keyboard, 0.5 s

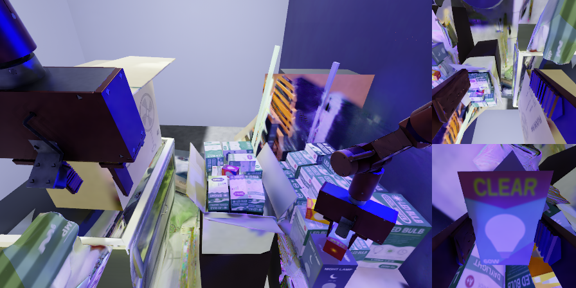R 355 535 375, 6 100 4, -73 1 68, 47. L -163 192 219, 2 97 26, -100 0 6, 68. Base. Camera 781, 0 51 86, 100 0 0

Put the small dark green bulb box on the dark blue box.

R> a1 f20 w3 x2
